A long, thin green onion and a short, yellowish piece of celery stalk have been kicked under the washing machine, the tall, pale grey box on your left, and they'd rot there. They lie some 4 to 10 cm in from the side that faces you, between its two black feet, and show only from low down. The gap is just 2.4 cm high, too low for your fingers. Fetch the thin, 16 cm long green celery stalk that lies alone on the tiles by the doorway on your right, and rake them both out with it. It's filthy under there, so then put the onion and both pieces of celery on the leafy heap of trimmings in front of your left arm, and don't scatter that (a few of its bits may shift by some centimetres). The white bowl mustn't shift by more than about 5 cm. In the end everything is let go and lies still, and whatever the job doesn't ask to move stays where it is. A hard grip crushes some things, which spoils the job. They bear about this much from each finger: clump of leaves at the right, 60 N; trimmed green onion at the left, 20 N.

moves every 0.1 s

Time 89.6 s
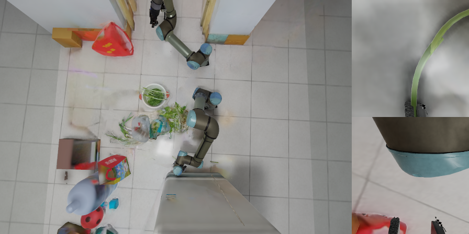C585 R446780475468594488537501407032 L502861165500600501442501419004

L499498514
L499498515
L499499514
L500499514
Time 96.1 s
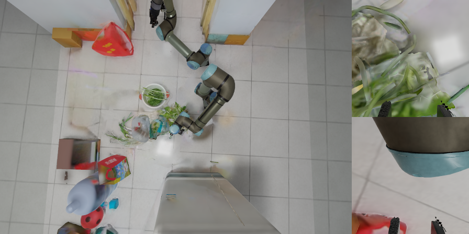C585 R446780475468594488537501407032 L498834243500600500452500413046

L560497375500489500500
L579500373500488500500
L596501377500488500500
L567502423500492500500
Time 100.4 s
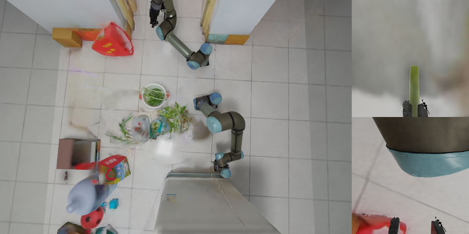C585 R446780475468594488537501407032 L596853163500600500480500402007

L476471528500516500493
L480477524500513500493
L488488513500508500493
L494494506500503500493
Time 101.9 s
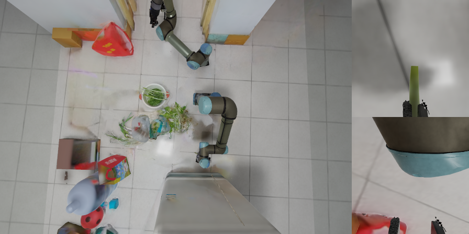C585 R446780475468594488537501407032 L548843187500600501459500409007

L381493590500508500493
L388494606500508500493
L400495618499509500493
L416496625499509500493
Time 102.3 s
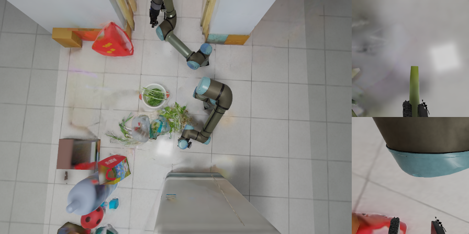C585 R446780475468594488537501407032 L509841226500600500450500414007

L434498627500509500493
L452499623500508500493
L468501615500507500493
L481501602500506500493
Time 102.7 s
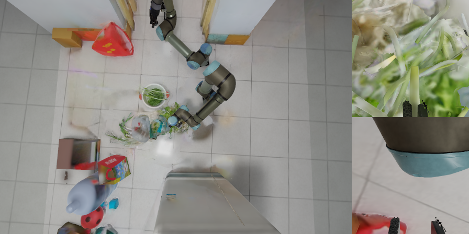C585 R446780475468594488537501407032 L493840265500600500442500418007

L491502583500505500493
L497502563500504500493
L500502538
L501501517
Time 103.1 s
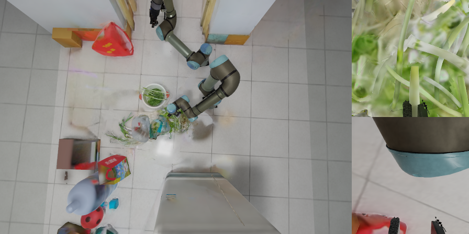C585 R446780475468594488537501407032 L490841290500600500438500422007

L501500504
hold
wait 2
L500506500
L500517500
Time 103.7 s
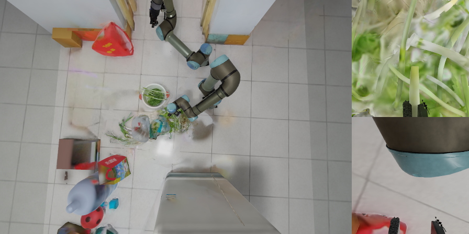C585 R446780475468594488537501407032 L490841291500600500438500422007

L500521500
L501515501
L500505501
hold
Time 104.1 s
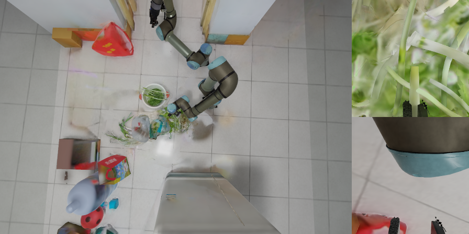C585 R446780475468594488537501407032 L490846291500600500438500422007

hold
hold
hold
L500499500500500500520
L500498500500500500520
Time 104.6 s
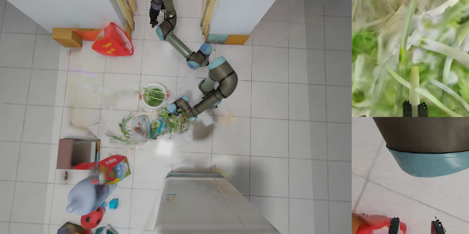C585 R446780475468594488537501407032 L491846291500600500438500422013

L500498500500500500520
L500497499500500500509
L500487499500500501540
L501476499501500501540
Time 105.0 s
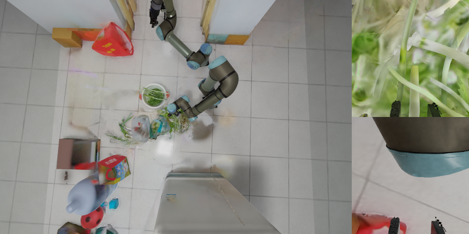C585 R446780475468594488537501407032 L491844291500600500438500422034

L506461494504500505540
L511454490507500508540
L517450485510500513535
L519451484511500515522
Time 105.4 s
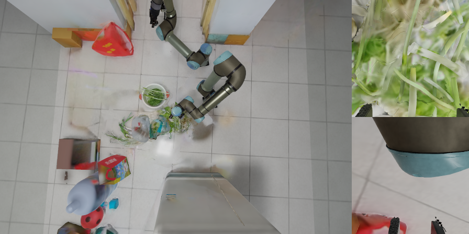C585 R446780475468594488537501407032 L494830288492599508438501422079

L521453483512500516509
L521454484512500515500
L518459485510500513500
L515465487508500511500
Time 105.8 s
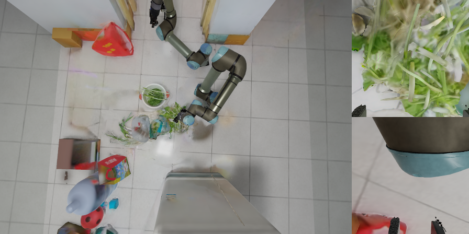C585 R446780475468594488537501407032 L502812282472593523438501422088

L508481493504500506500
L503492497502500503500
hold
hold
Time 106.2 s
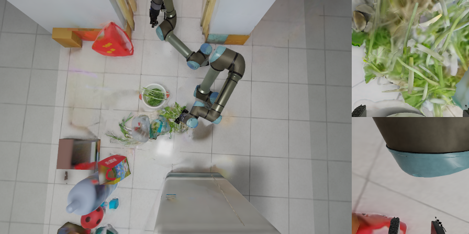C585 R446780475468594488537501407032 L503808280468591526438500422088

hold
hold
hold
hold
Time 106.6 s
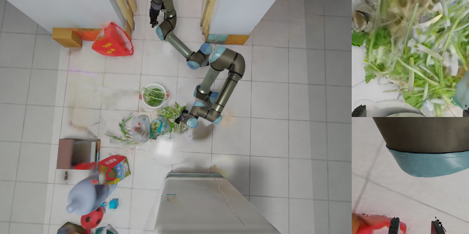C585 R446780475468594488537501407032 L503809281468591526438500422088

hold
hold
hold
hold
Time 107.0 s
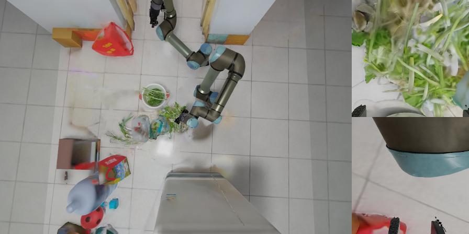C585 R446780475468594488537501407032 L503809281468591526438500422088

hold
hold
hold
hold
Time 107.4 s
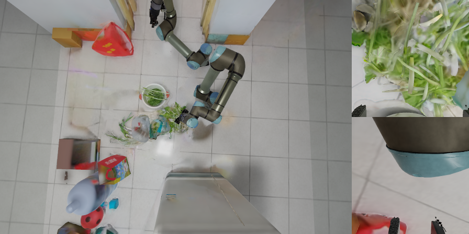C585 R446780475468594488537501407032 L503809281468591526438500422088

done
